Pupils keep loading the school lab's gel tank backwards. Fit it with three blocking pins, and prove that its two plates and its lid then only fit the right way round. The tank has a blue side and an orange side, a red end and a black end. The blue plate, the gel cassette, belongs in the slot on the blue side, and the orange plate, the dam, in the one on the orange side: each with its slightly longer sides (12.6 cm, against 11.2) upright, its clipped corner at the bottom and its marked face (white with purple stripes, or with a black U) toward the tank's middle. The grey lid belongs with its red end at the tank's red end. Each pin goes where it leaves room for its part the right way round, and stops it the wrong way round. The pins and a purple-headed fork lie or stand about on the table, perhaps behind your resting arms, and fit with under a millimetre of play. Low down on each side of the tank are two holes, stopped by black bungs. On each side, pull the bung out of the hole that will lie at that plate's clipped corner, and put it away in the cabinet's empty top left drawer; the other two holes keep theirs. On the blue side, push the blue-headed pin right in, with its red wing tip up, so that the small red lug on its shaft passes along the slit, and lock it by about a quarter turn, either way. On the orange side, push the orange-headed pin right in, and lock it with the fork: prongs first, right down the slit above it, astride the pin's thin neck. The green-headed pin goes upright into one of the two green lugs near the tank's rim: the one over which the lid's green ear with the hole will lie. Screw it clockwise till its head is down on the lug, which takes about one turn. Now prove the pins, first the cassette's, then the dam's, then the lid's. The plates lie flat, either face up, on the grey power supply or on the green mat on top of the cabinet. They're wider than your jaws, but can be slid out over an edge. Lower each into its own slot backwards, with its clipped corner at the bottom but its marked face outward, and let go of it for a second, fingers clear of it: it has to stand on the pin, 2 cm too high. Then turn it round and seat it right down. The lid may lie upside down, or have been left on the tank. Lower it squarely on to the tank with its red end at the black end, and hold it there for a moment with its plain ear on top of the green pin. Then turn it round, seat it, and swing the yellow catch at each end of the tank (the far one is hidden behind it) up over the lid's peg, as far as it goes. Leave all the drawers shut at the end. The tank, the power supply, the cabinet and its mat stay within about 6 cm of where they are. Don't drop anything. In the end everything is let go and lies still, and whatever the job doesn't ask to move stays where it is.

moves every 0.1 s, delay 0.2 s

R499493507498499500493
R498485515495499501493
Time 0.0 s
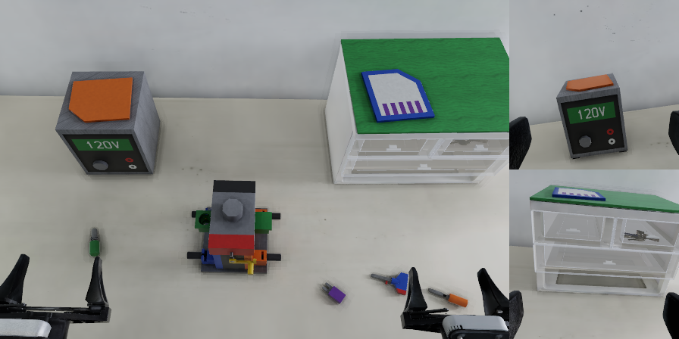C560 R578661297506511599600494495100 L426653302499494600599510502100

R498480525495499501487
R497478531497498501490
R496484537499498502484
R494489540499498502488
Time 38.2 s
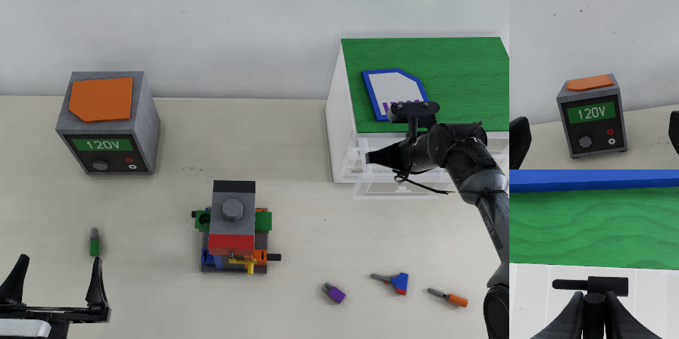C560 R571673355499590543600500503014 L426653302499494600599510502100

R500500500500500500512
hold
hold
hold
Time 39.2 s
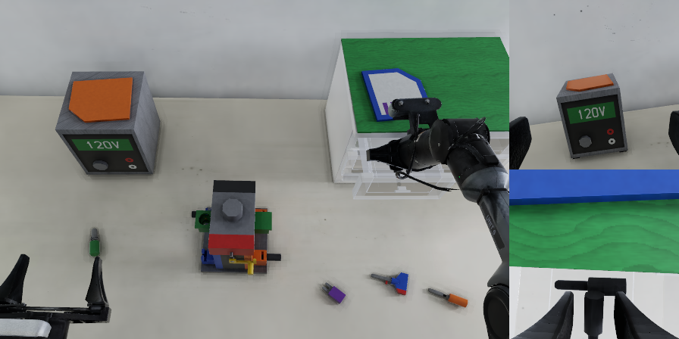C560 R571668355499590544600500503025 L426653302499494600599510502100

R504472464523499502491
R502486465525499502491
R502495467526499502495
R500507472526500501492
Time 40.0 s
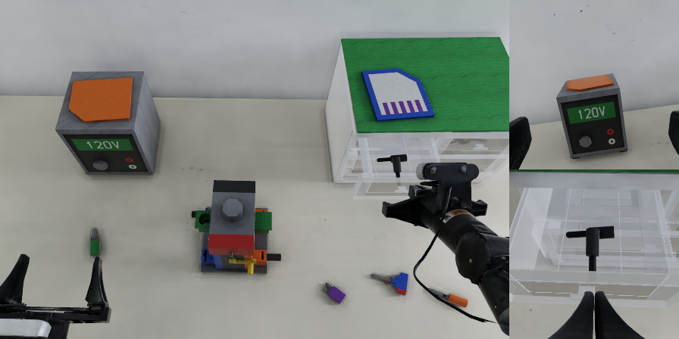C560 R572666333497560580600504501000 L426653302499494600599510502100

R496511496520502499500
R497502508514501499500
R498498518508501499500
R498496524504500500500
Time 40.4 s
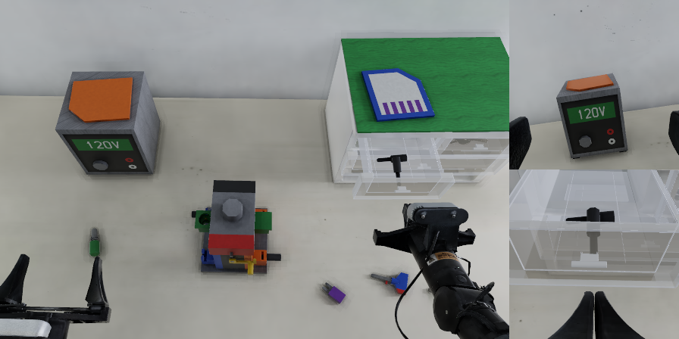C560 R572673330500543590600501499000 L426653302499494600599510502100

R496495527
R495494532
R497493536
R498493527
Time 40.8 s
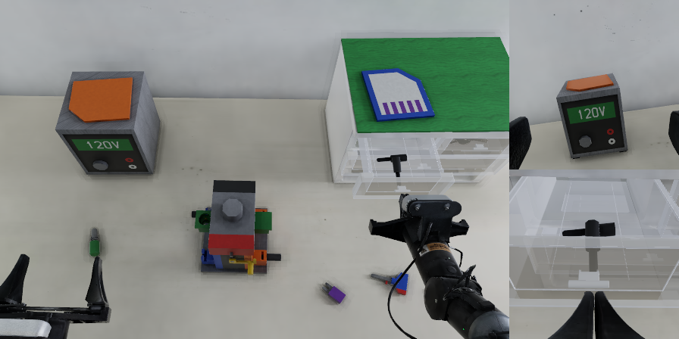C560 R571673338501542591600501498000 L426653302499494600599510502100

R498493526
R498493525
R498493526
R498493520
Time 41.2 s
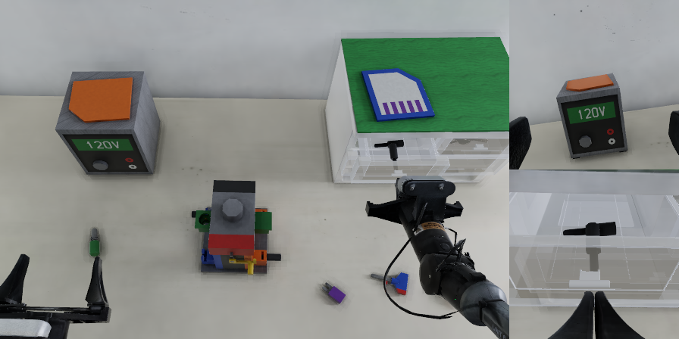C560 R571673346501542591600501499000 L426653302499494600599510502100

R498494517
R498494515
R498494514
R498494513
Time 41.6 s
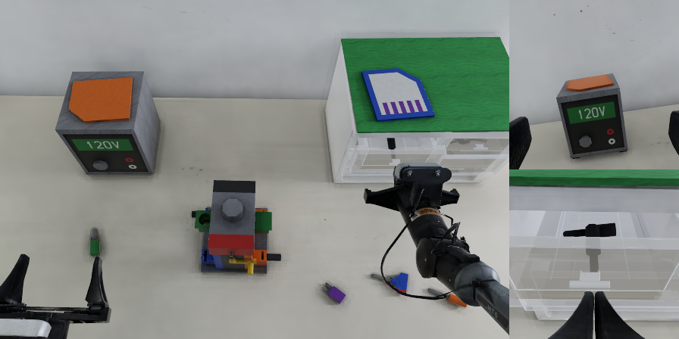C560 R571673351501542591600501498000 L426653302499494600599510502100

R498495512
R498495512
R498495512
R498496509
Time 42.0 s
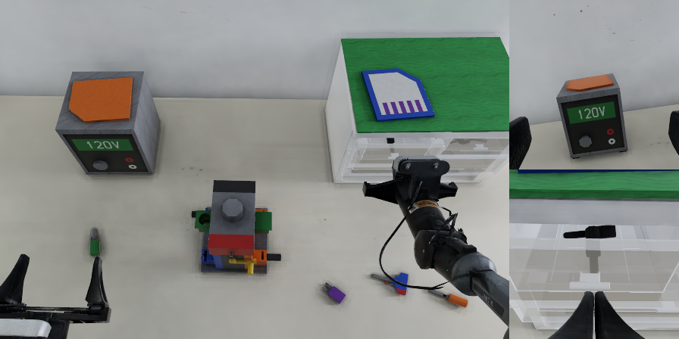C560 R571673354501541591600501498000 L426653302499494600599510502100

R498496506
R498496504
R498496504
R498496504
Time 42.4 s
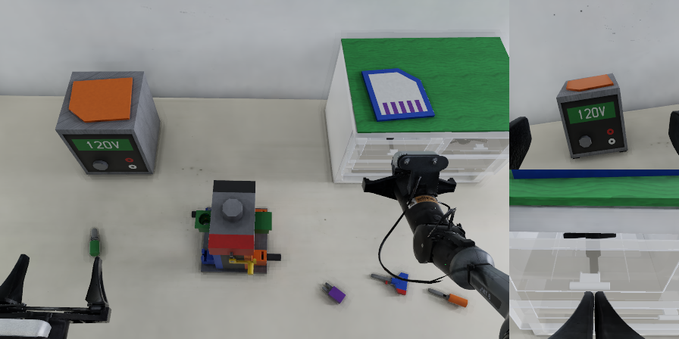C560 R571673356501541591600501498000 L426653302499494600599510502100

R498496503
R499496502
R499498501
hold
hold
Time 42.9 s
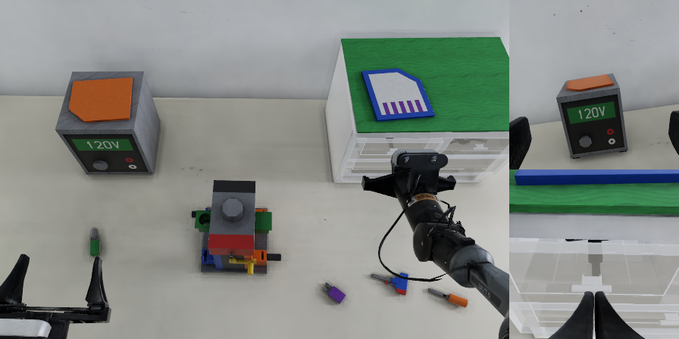C560 R571672357500540592600501499000 L426653302499494600599510502100

hold
R500500503
R500500506
R500500508
R500501509
R500501506
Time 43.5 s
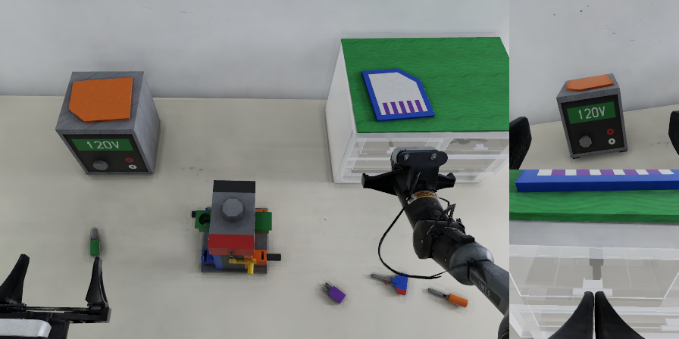C560 R571671358500540592600501499000 L426653302499494600599510502100

R500501506
R500501507
R501501506
R500500500
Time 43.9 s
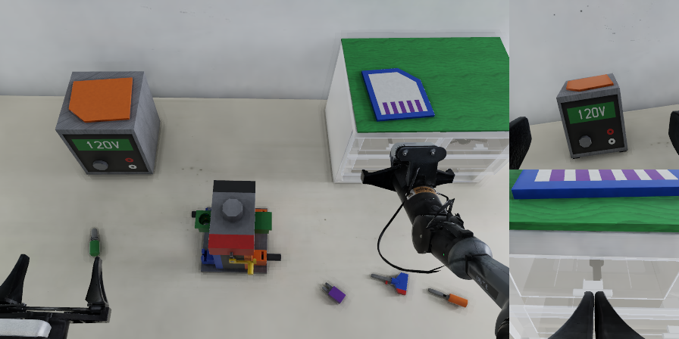C560 R571671360500540592600501500000 L426653302499494600599510502100

R500500500
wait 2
R499501487
R499501474
R497504461497498497514
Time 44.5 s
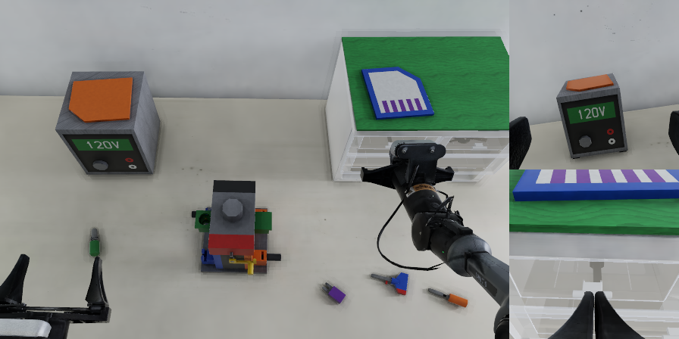C560 R571671361500540592600501499000 L426653302499494600599510502100

R496506456495496495509
R496505469496496495505
R495509474492494492510
R493513475489491489510
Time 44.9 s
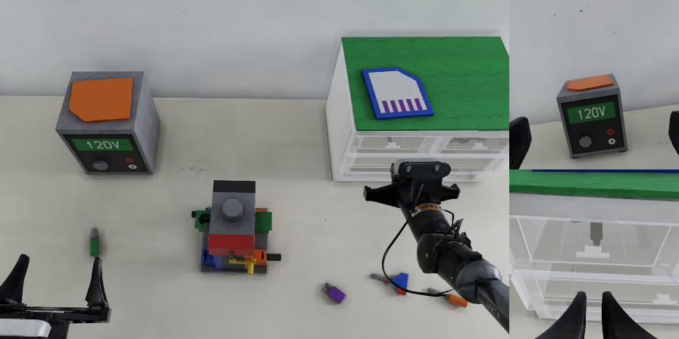C560 R571671350500543590600499501010 L426653302499494600599510502100

R493516473485489487515
R495519472483488486511
R496519473483487486515
R497517475484486486510
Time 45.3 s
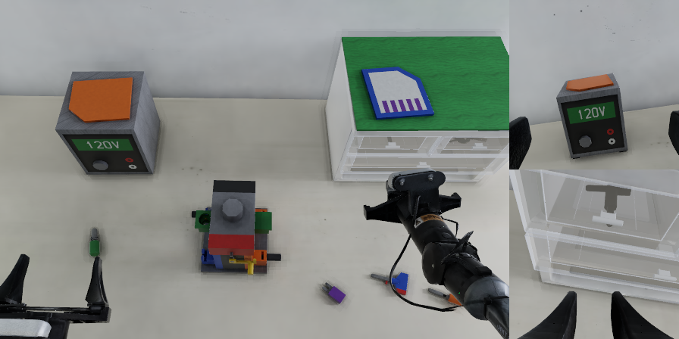C560 R569676341497556582598487513028 L426653302499494600599510502100

R499514477485485487514
R501514478485484488510
R502514477485483489514
R502514477485482490510
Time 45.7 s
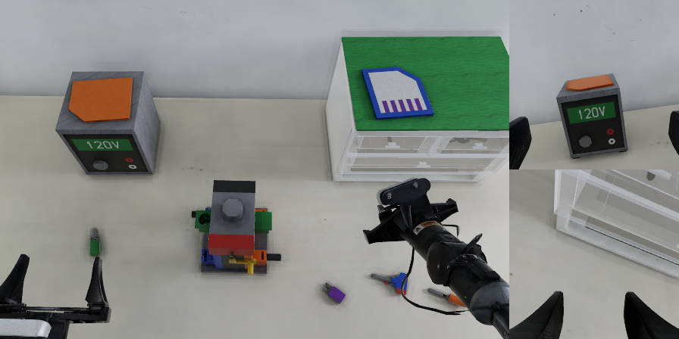C560 R568681335494570571593478529044 L426653302499494600599510502100

R504514476486482491514
R506515476486482492510
R507516475486481493508
R508517475485481493500
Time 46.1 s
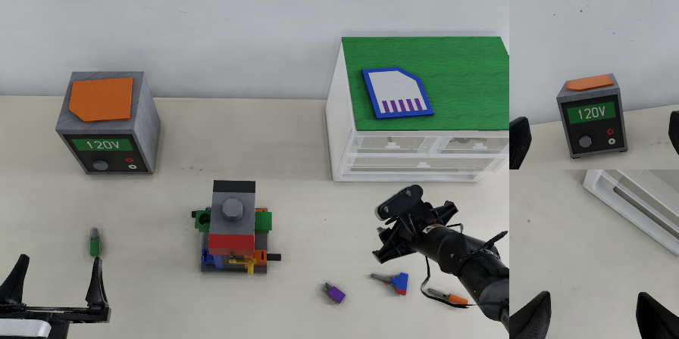C560 R569686327489583555581475553064 L426653302499494600599510502100

R509519474485480494500
R510520473485480495500
R511520473485479495500
R511520473485479496500
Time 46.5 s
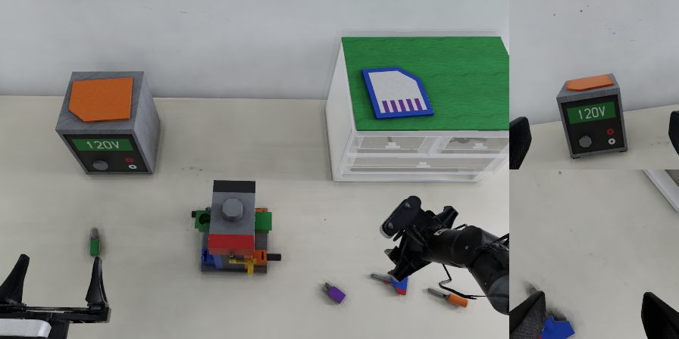C560 R572691319485591538566480572068 L426653302499494600599510502100

R512520474486480497500
R511519476487482497500
R508517479489485498500
R505511485493490499500
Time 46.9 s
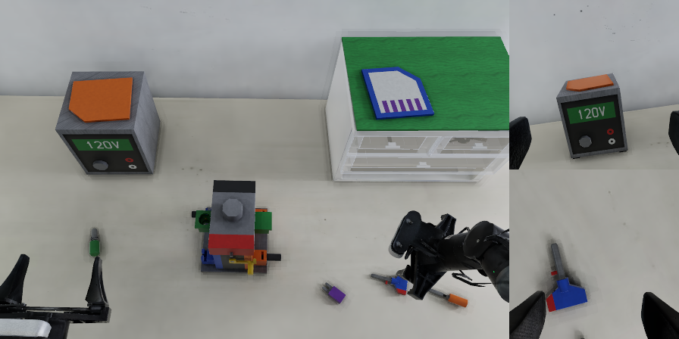C560 R575696313483596524551488585068 L426653302499494600599510502100

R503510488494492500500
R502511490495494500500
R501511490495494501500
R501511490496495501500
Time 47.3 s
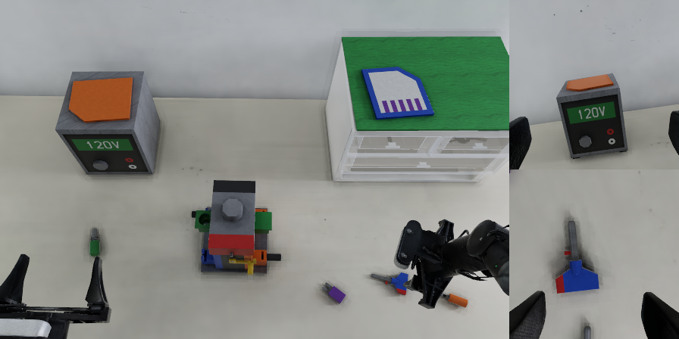C560 R578700309482597515540494591068 L426653302499494600599510502100

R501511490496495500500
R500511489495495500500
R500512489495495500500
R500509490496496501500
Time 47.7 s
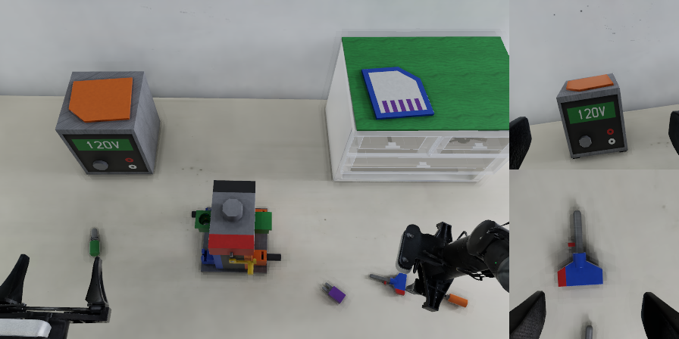C560 R578702308482598512536496593068 L426653302499494600599510502100

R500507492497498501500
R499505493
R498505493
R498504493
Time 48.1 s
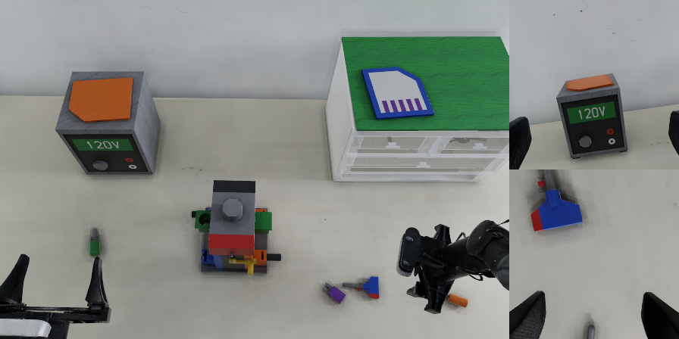C560 R579703307481598509533497594068 L426653302499494600599510502100

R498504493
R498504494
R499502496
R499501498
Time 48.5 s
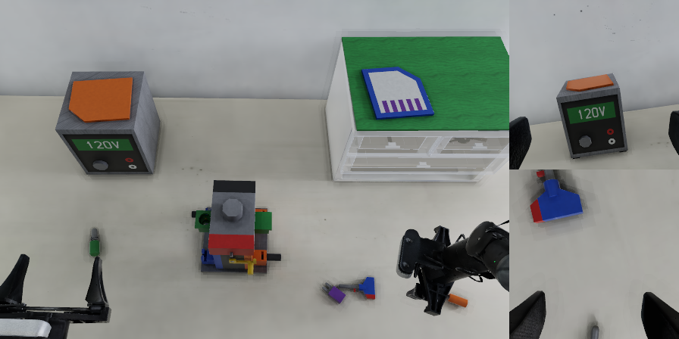C560 R578704306481598508533499594068 L426653302499494600599510502100

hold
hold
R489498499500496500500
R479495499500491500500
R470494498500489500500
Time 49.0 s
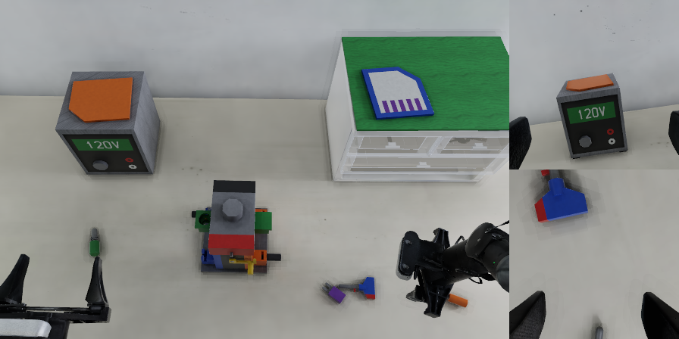C560 R578705305481598507533499595068 L426653302499494600599510502100

R469493497500489500500
R473493497501491500500
R478494497501492500500
R484495497501494500500
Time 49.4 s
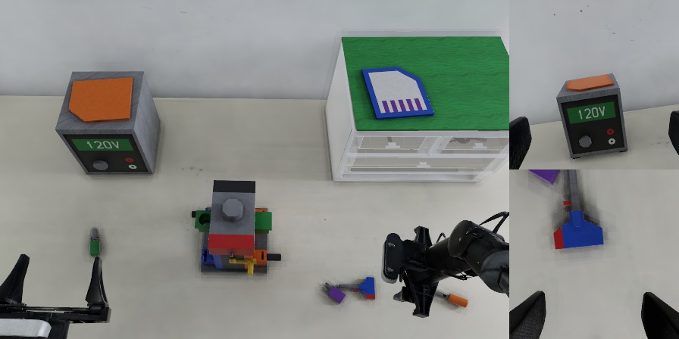C560 R570704305480598505521500598068 L426653302499494600599510502100

R487498498500496500500
R490500498500497500500
R490502498
R491503499500498500500
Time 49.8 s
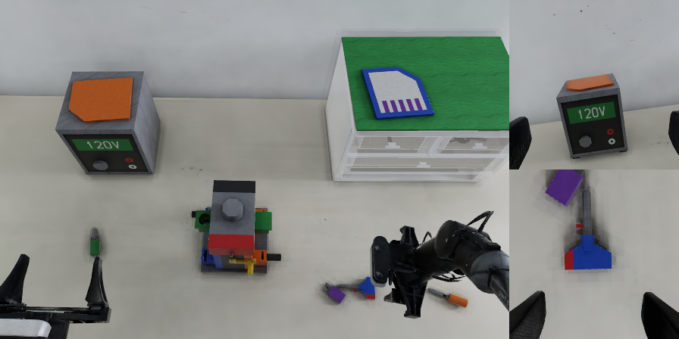C560 R564703304479598504514499599068 L426653302499494600599510502100

R491504500501498500500
R491504501501498500500
R493503501
R495502502
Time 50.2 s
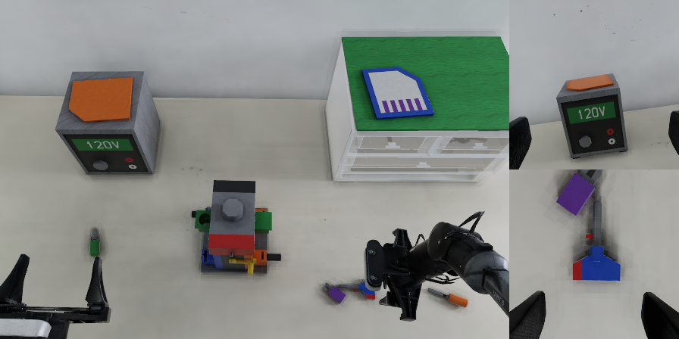C560 R562704303479598502511501599068 L426653302499494600599510502100

R497501502
R498500502
R498500502
R498500502
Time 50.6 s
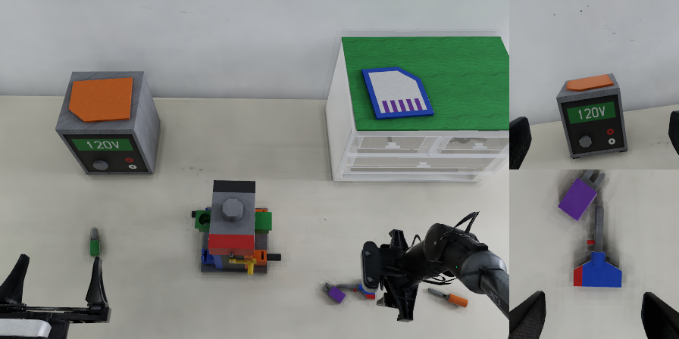C560 R561705303479598502510500600068 L426653302499494600599510502100

R498500502
hold
hold
hold
hold
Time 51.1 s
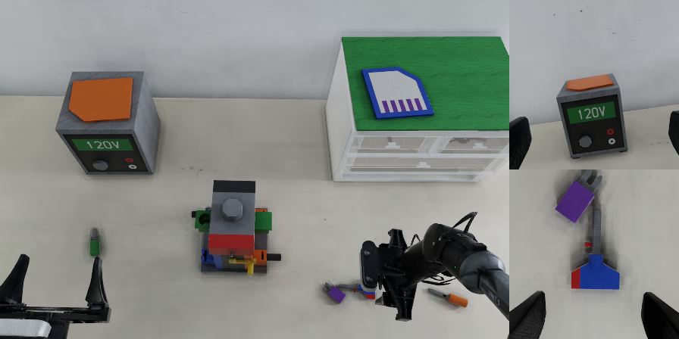C560 R561705303479598502510500599068 L426653302499494600599510502100

R498507501
R496514501
R496518501
R496517501
R497514502
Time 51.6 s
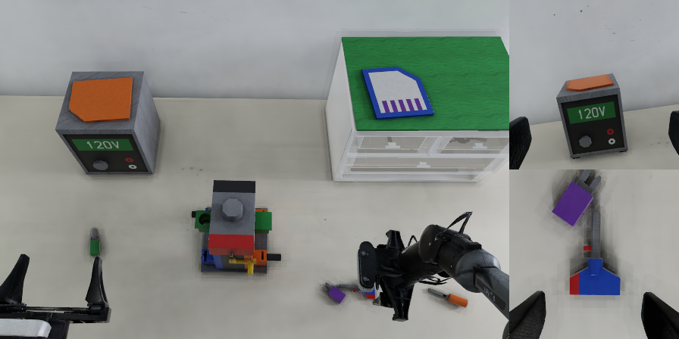C560 R560708303479598502512500599068 L426653302499494600599510502100

R498509502
R499507501
R499507500
R498508499
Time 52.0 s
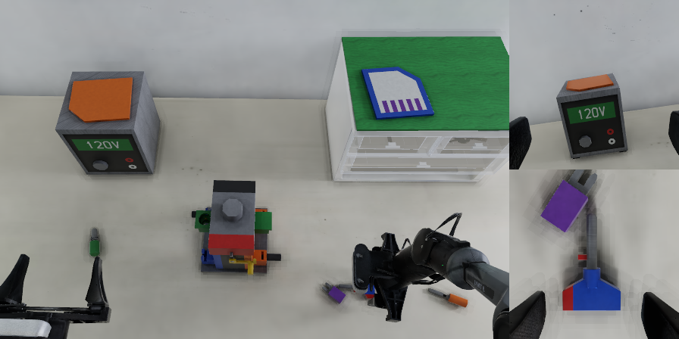C560 R559712304479598503512499599068 L426653302499494600599510502100

R498509500
R498509500
R499506500
R499503500
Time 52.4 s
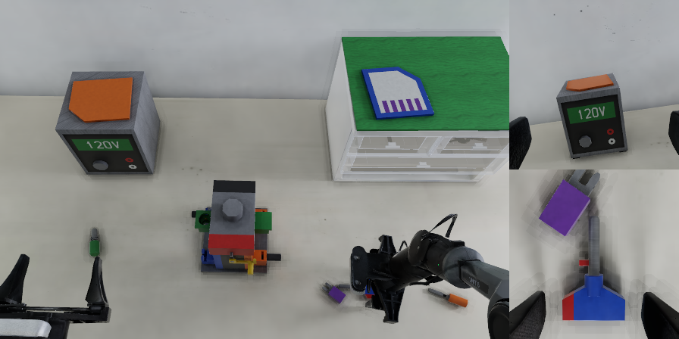C560 R558715304479598502512500599068 L426653302499494600599510502100

hold
hold
hold
hold
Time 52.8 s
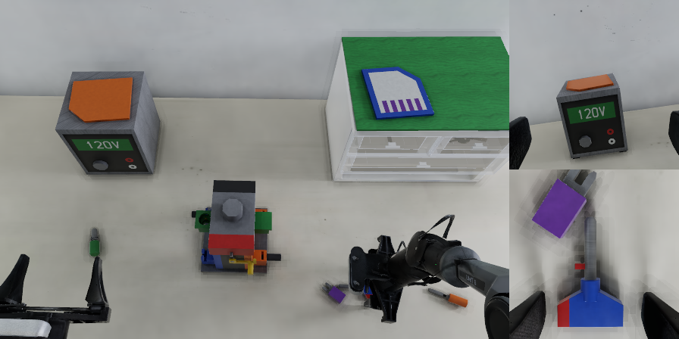C560 R558716304479598503512499599068 L426653302499494600599510502100

hold
hold
hold
R500500499500500500460
R500500499500501500460
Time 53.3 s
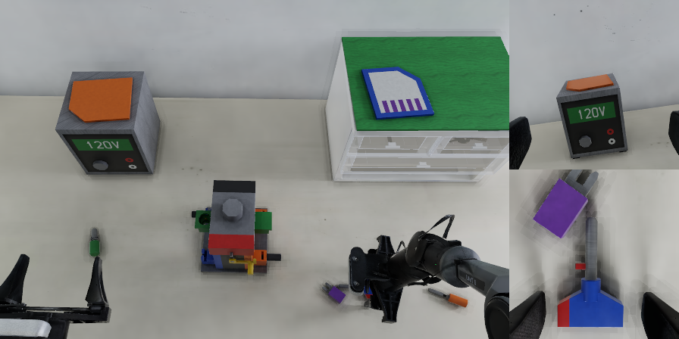C560 R558716304479598503511499599068 L426653302499494600599510502100

R500500499500501500460
R500500500500501500460
R500500500500500500460
R500500500500501500460
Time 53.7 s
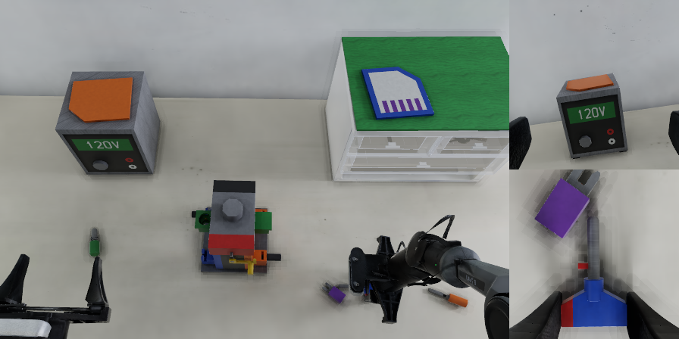C560 R558716304479598503511499599044 L426653302499494600599510502100

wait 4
R500488499
R500476499
R489468498499502499490
R479466498498504499490
